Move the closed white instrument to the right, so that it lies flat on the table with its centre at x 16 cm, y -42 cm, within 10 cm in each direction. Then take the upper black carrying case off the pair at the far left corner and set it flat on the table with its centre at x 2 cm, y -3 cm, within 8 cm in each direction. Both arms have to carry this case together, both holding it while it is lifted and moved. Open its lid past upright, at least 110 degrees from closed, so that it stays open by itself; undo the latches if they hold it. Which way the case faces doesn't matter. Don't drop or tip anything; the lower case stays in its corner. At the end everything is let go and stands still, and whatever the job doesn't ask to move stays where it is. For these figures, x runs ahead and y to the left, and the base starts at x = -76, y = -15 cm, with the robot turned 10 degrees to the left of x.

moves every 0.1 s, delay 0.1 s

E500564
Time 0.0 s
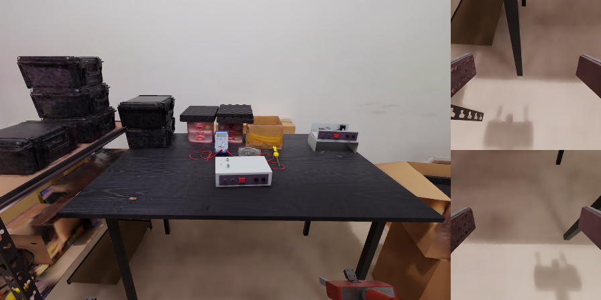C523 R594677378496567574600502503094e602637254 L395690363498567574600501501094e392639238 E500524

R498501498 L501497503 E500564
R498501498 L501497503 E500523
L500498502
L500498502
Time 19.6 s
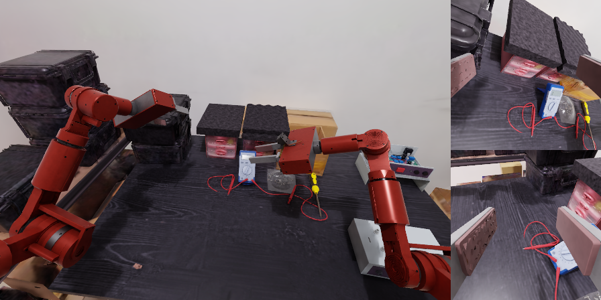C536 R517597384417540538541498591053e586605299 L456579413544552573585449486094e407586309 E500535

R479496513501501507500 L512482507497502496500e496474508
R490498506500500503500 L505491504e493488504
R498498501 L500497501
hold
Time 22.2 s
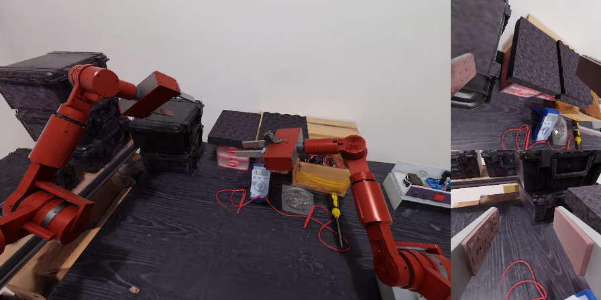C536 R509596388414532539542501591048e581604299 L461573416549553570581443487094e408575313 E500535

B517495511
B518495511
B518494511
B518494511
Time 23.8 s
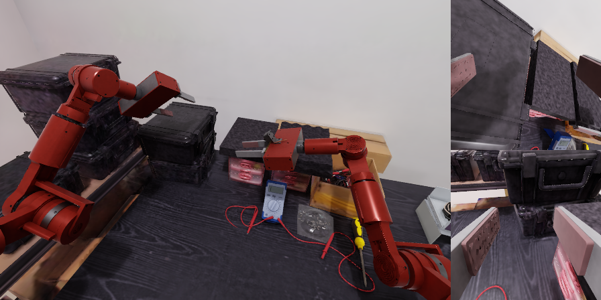C536 R509596388414532539542501591048e581604299 L461573416549553570581443487094e408575313 E500535

B518495511
B518495510
B518495510
B518495511
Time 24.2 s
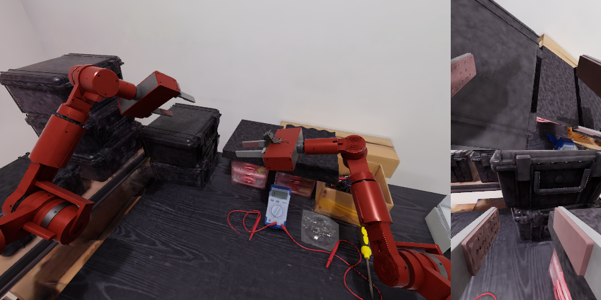C536 R509596388414532539542501591048e581604299 L461573416549553570581443487094e408575313 E500535

B517495511
B517495511
B517496510
B518496510
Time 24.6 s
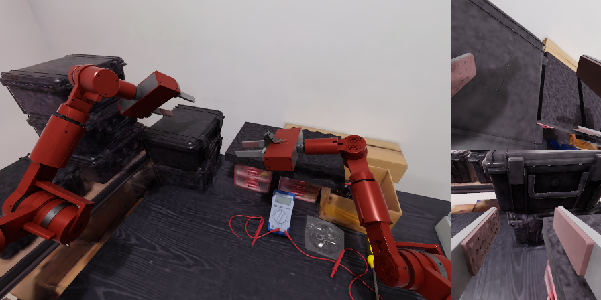C536 R509596388414532539542501591048e581604299 L461573416549553570581443487094e408575313 E500535

B518496510
B518496511
B518496511
B518496511
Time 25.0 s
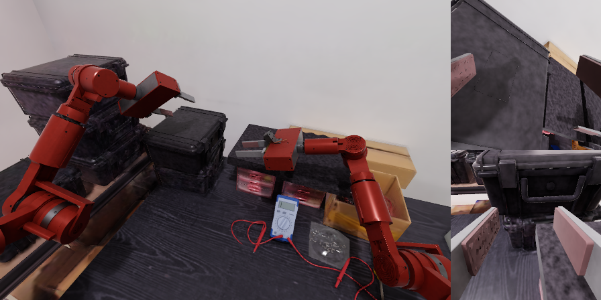C536 R509596388414532539542501591048e581604299 L461573416549553570581443487094e408575313 E500535

B518496511
B518496510
B518496510
B518497510
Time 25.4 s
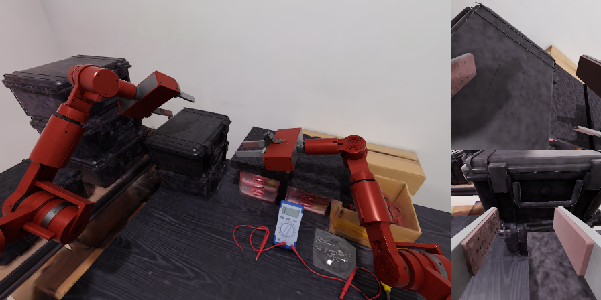C536 R509596388414532539542501591048e581604299 L461573416549553570581443487094e408575313 E500535

B518497511
B518497511
B518496511
B518496511
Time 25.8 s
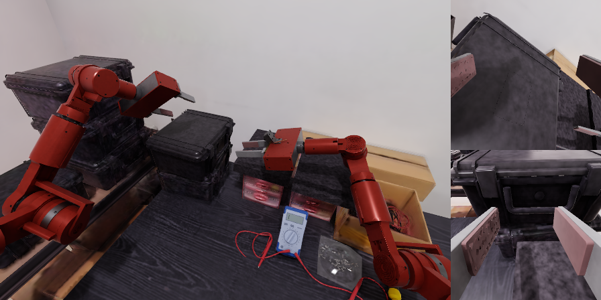C536 R509596388414532539542501591048e581604299 L461573416549553570581443487094e408575313 E500535

B518496510
B518496510
B513498507
B508499505
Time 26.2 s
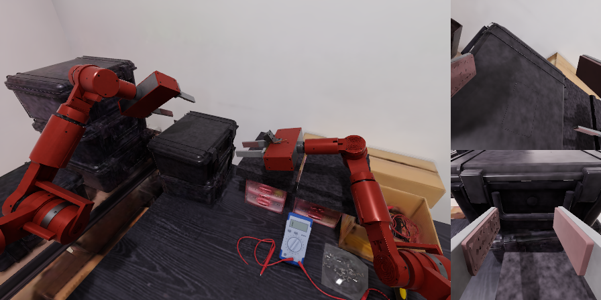C536 R509596388414532539542501591048e581604299 L461573416549553570581443487094e408575313 E500535

hold
hold
hold
hold
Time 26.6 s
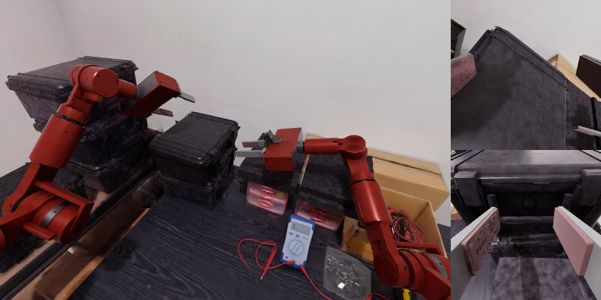C536 R509596388414532539542501591048e581604299 L461573416549553570581443487094e408576313 E500535

hold
R496503503 L496507503500498500500
R493506505 L491514506
R489507507501501501500 L490524509500497501500
R485508509 L490532513500496501500
R483507508 L497533512e492512497
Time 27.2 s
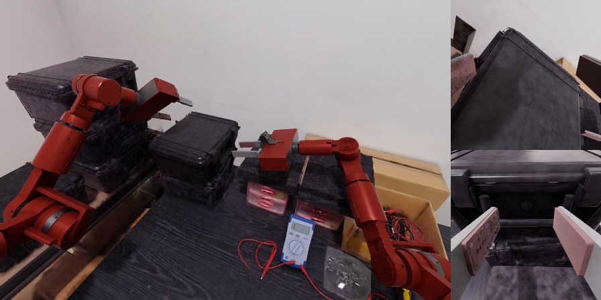C536 R506598390414531540542500591048e579603299 L458577418546552572582443489094e407579312 E500535

R484505507 L504529510e493508498
R486502507 L506521506500502500500
R486501506 L508514503500503499500
R488500505 L508508501500502499486
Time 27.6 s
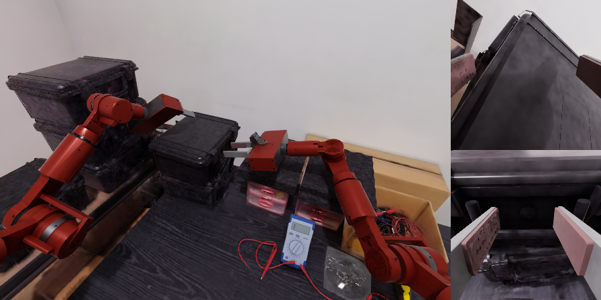C536 R498601394414530540542501591048e576601301 L459590423546553572582443490094e406582311 E500535

R491499504 L508504498500502499486
R494499503 L507502497500502499477
R496500502 L505503497499501499480e494500500
R497500501 L504503497499500499483e493500501
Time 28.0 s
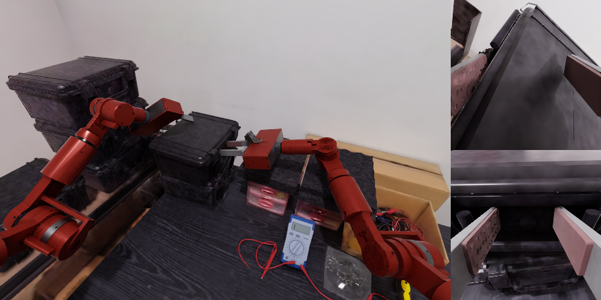C536 R496601396414531540542501591048e574598302 L459593423546552571582444488070e405583311 E500535

R498499500 L505501497500500499485
L505501497499500499486
L504500497499501499486
L504500498
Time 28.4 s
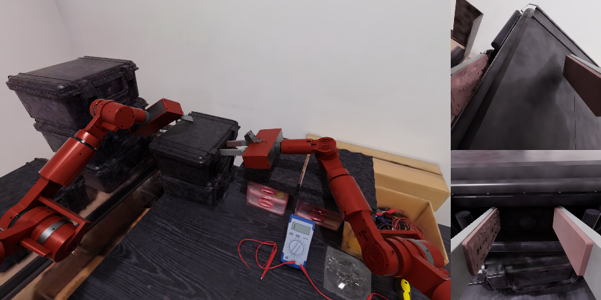C536 R495601396414531540543501591048e574598302 L459593423546552572582444488069e404583311 E500535

L504501498
R498500500 L505501497
L505500497
L504500498
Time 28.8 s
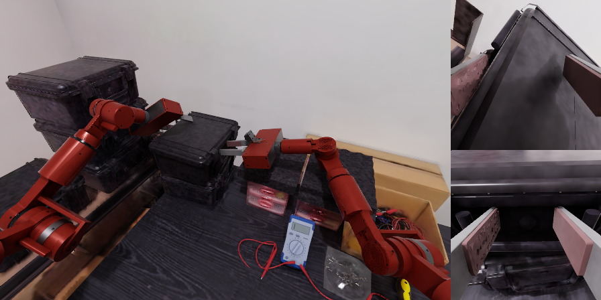C536 R495601396414531540542501591048e574598302 L458593423546552572582444488069e404583311 E500535

L504501498
R498498499 L504498497
R498496499 L504496497
R498491497 L503492496
R498487495 L502487494
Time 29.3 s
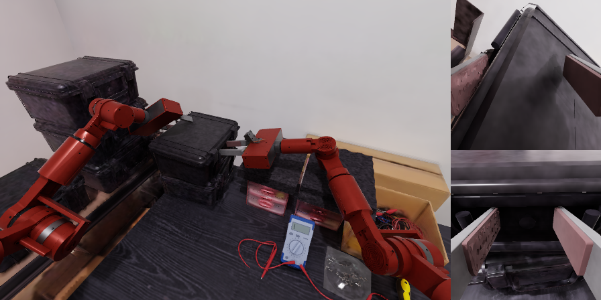C536 R495601396414532540542500591048e574598302 L458593423546553571582444488069e403583311 E500535

R496484490 L500484489
R494479486 L498480485
R492479478 L496479477
R491479472 L495480471
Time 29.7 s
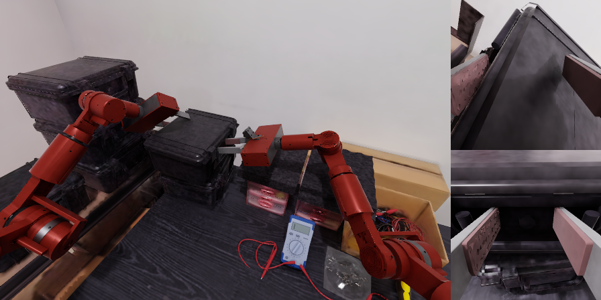C536 R494594390414533540542500591048e573599301 L456586417546554571582445488068e401583311 E500535

R490480467 L495482467
R491481465 L495483464
R492484468e503510493 L497485467
R493487472e506508496 L498488471
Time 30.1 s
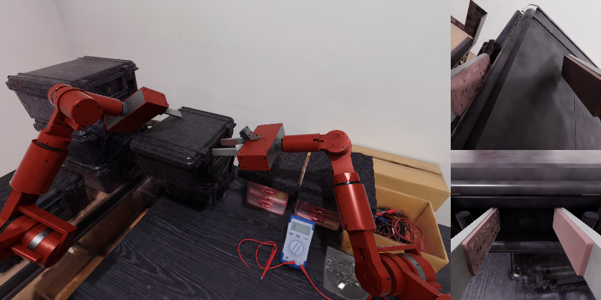C536 R490586376414533540542500591048e570604296 L453578404546553571582444489066e397587309 E500535

R496491481 L500492479
R497493488 L502494487
R498495495 L503496493
R499497499 L503499497
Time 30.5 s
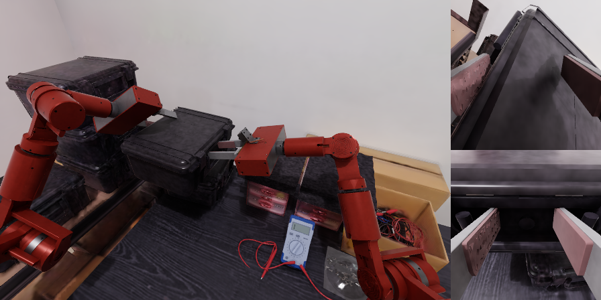C536 R489583369414532540542500591048e571607295 L452575396546554571582444489065e396589308 E500535

R499498500 L504499498
R499498500 L504499498
R499498500 L504499498
R499497500 L504498498
R499498500 L504498499
R499498500 L504499499
R499497500 L504499498
R499497500 L504499498
R499498500 L504499498 B496501497
R499498500 L504498498 B491502494
R499497500 L504498499 B486503492
R499497501 L504499499 B483504492
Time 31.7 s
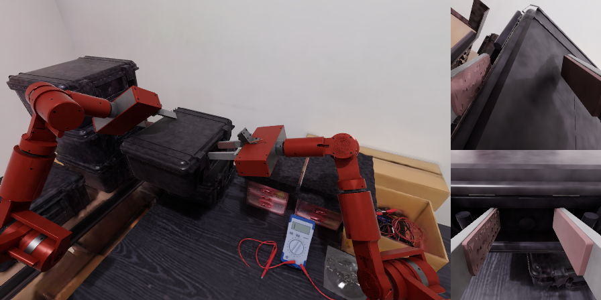C536 R489583368414533540542500591048e571607294 L451575396546554571582444489065e396589308 E500535

R499498500 L504499498 B482504491
R499498500 L504498498 B482503491
R499498500 L504498498 B482503491
R499498500 L504499498 B482503490
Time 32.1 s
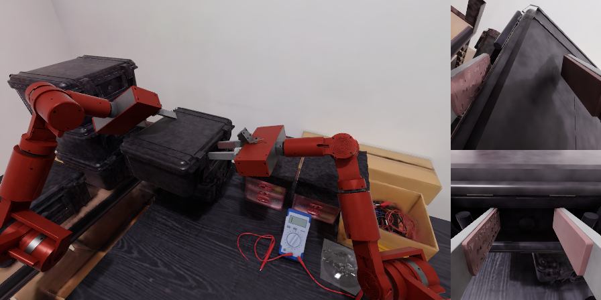C536 R489583368414533540542500591048e571607294 L451575396546554571582444489065e396589308 E500535

R499497501 L504499499 B482503491
R499497500 L504499499 B482503491
R499497500 L504498498 B482503490
R499498500 L504498498 B482503490
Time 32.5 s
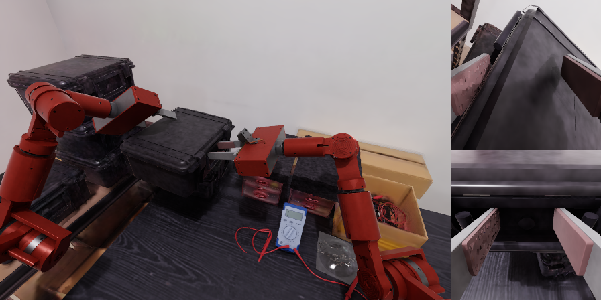C536 R489583369414533540542500591048e571607295 L451575396546554571582444489065e396589308 E500535

R499498500 L504499499 B482503491
R499497500 L504499499 B482503491
R499497500 L504498498 B482503491
R499498500 L504498498 B482503491
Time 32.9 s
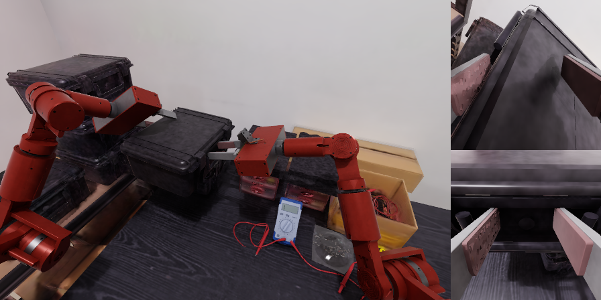C536 R489583369414533540542500591048e571607294 L451575396546554571582444489065e396589308 E500535

R499498500 L504499498 B482503491
R499497500 L504499498 B482503490
R499497500 L504499499 B482503490
R499498500 L504498499 B482503491
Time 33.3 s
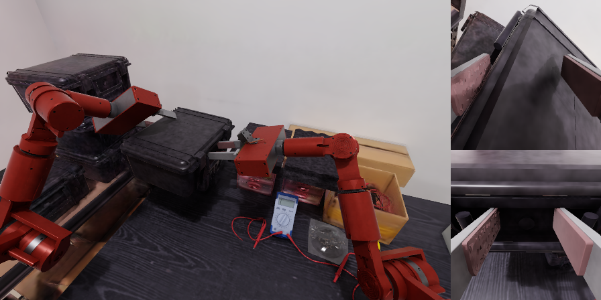C536 R489583369414533540542500591048e571607295 L451575396546554571582444489065e396589308 E500535

R499498500 L505498498 B482503491
R499497500 L505499498 B482503491
R499497500 L504499498 B482503491
R499498500 L504498498 B483503490
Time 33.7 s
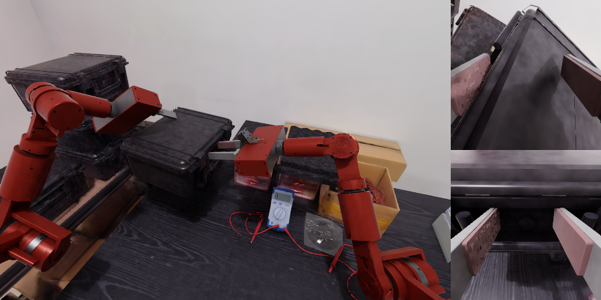C536 R489583369414533540542500591048e571607294 L451575396546554571582444489065e396589308 E500535

R499498500 L504498499 B483503490
R499497501 L504499499 B483503490
R499497501 L504499498 B482503491
R499498500 L504498498 B482503491
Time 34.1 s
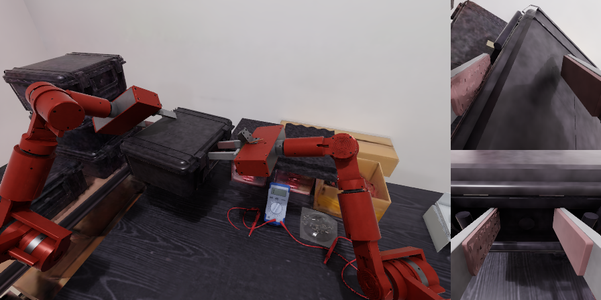C536 R489583369414533540542501591048e571607295 L451575396546554571582444489065e396589308 E500535

R499498500 L504498498 B482503491
R499497500 L504499498 B482503491
R499497500 L504499498 B482503490
R500497500 L505498498 B482503490
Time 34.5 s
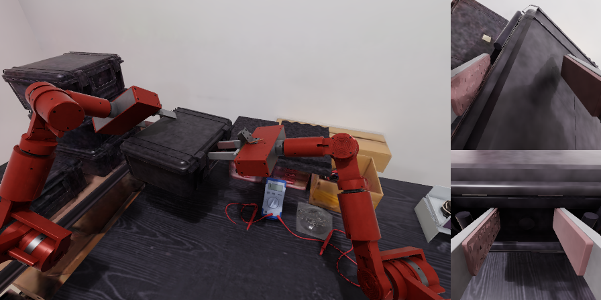C536 R489583369414533540542500591048e571607294 L451575396546554571582444489065e396589308 E500535

R500498500 L505499499 B482503491
R499498500 L504499499 B482503491
R499497500 L504498498 B482503491
R499497500 L504498498 B482503491
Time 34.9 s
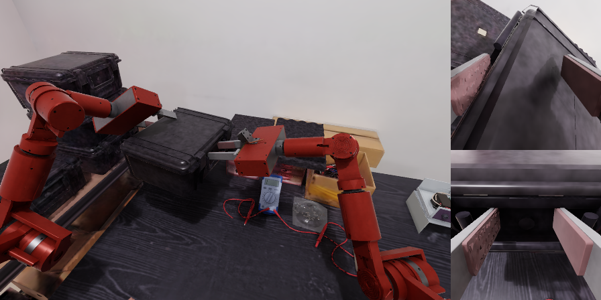C536 R489583368414533540542501591048e571607294 L451575396546554571582444489065e396589308 E500535

R499497500 L504499498 B482503490
R499498500 L504499498 B482503490
R499498500 L504498499 B482502491
R499497501 L504499499 B482502491
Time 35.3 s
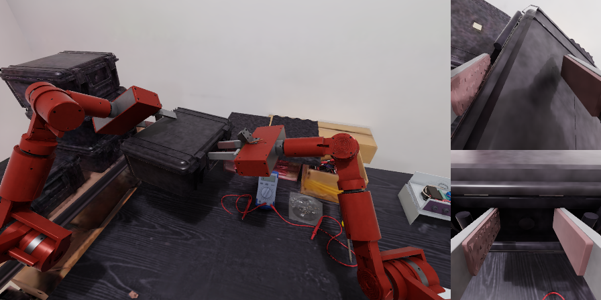C536 R489583368414533540542500591048e571607295 L451575396546554571582444489065e396589308 E500535

R499497501 L504499498 B482502491
R499498500 L504498498 B482503491
R499498500 L504498498 B482503490
R499497500 L505499498 B482503490
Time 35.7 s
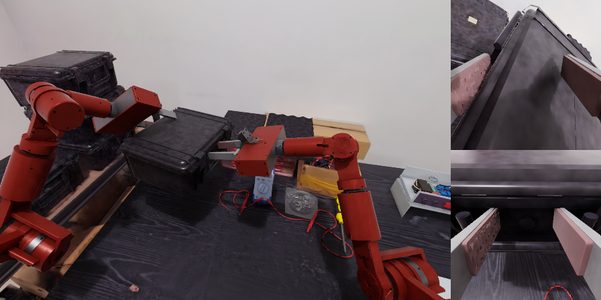C536 R489583369414533540542500591048e571607295 L451575396546554571582444489065e396589308 E500535

R499497500 L505499498 B482503491
R499498500 L504498499 B483503491
R499498500 L504498499 B483503491
R499497500 L504499498 B483503491
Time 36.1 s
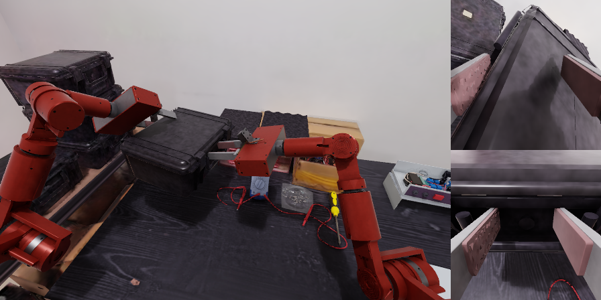C536 R489583369414533540542501591048e571607294 L451575396546554571582444489065e396589308 E500535

R499497500 L504499498 B482503490
R499497500 L504498498 B482504490
R499497500 L504498498 B482504491
R499498500 L504499499 B482504491
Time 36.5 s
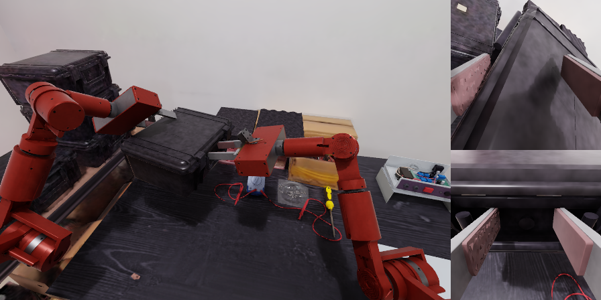C536 R489583368414533540542500591048e571607295 L451575396546554571582444489065e396589308 E500535

R499498500 L504499499 B482504491
R499497500 L505498498 B482504491
R499497500 L504498498 B483504490
R499497500 L504499498 B483505490
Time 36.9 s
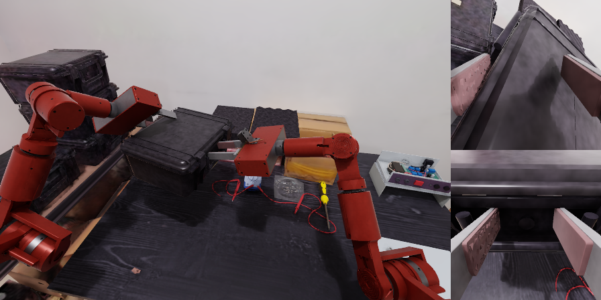C536 R489583368414533540542500591048e571607294 L451575396546554571582444489065e396589308 E500535

R499497501 L505499498 B483505490
R499498500 L504498499 B482505491
R499498500 L504499498 B482505491
R499497500 L504499498 B482505491
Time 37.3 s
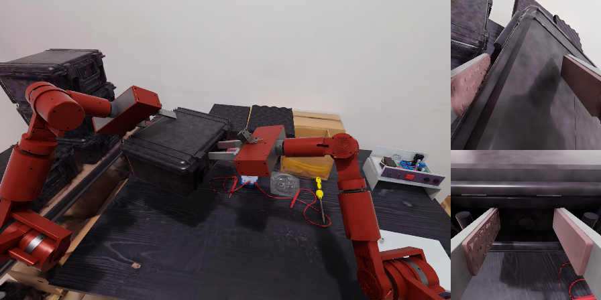C536 R489583369414533540542500591048e571607295 L451575396546554571582444489065e396589308 E500535

R499497500 L504499499 B482505491
R499497500 L504498498 B483504490
R499498500 L504498498 B483504490
R499498500 L504499499 B483504490
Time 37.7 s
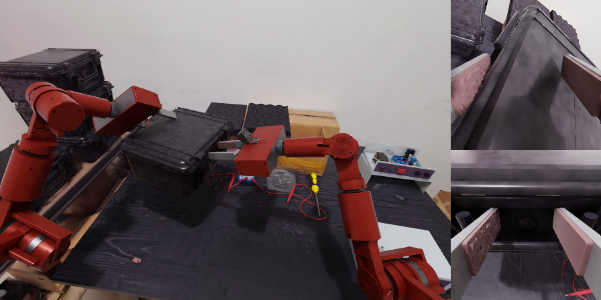C536 R489583368414533540542500591048e571607294 L451575396546554571582444489065e395589308 E500535

R499497500 L504499498 B483505491
R499497500 L505498498 B482505491
R499497500 L504499499 B482505491
R499498500 L504499498 B482505491
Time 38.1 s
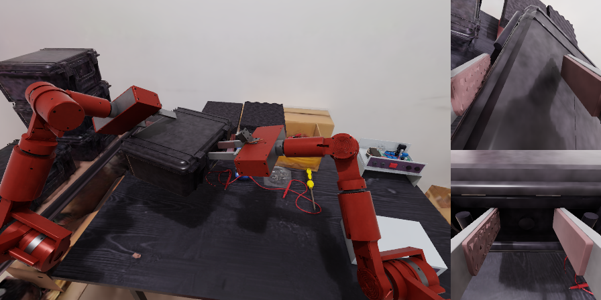C536 R489583368414533540542500591048e571607294 L451575396546554571582444489065e396589308 E500535

R500498501 L504498498 B482505491
R499497500 L504499498 B482505491
R499497500 L505499498 B483505490
R499498500 L504498499 B487503493
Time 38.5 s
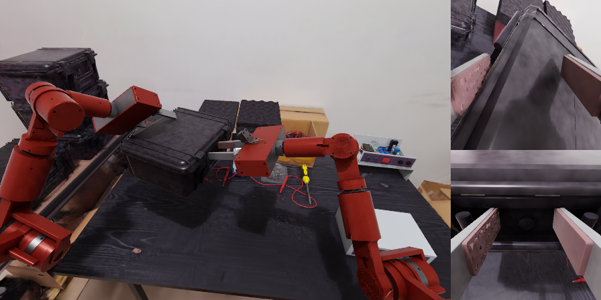C536 R489583368414533540542500591048e571607295 L451575396546554571582444489065e396589308 E500535

R499498500 L504499499 B492502496
R499497500 L505499498
R499497500 L504498498
R499498500 L504498498
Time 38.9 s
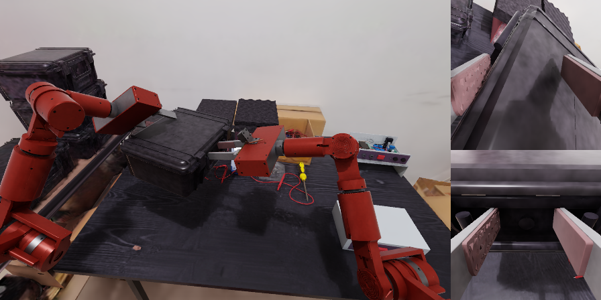C536 R489583368414533540542501591048e572607294 L451575396546554571582444489065e396589308 E500535

R499497500 L504499498
R504500498 L508502496
R508503496500499500500 L513504494500500499490
R517509493500498500500 L521509489499499499490
R524513490501498501500 L527513484499498499490
R531517486501497501500e527518489 L534518480500498499490
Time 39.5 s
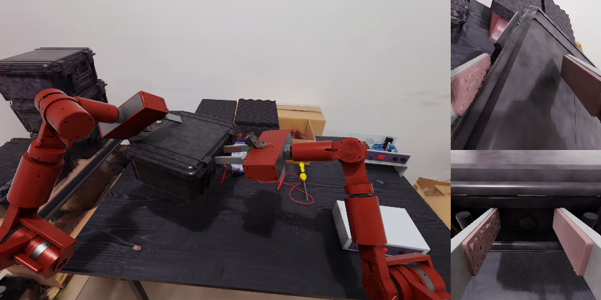C536 R493586367414533539541501591048e574609293 L455578394545554572583444490065e398591307 E500535

R536520484500497500500e531519487 L538521478500498498490
R537522484500497500500 L540522477500498498490
R537522484500497501500 L540522477499498499490e515513491
R537522484500497501500 L540521477499498499490e511509493
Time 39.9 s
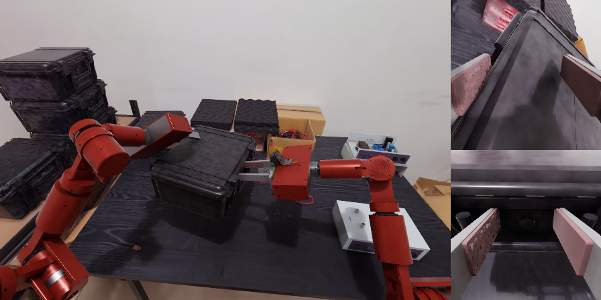C536 R510596359412533534537501593048e587618286 L471588385540554574583444495064e409600302 E500535

R537521484501497500500 L539520477500498499490
R537521484501497500500 L540521477500498499490
R537521484500497500500 L540521477500498499490
R533523485500497500500 L536523479e515509489
